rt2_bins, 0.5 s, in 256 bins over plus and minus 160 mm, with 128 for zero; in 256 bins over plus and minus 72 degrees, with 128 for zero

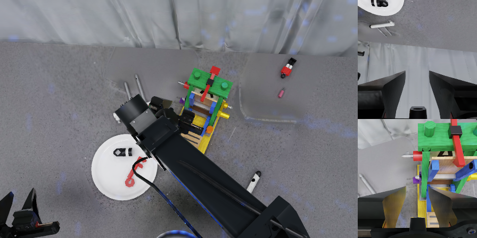R 476 -1 130, 63 -29 -72, -43 -90 -2, 37. L 251 282 284, 80 10 -60, -14 99 -1, 38. Camera 235 0 768, 31 -1 -95, -2 -100 0

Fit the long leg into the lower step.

0 122 122 143 171 139 99 140 197 114 147 89 156 155 128
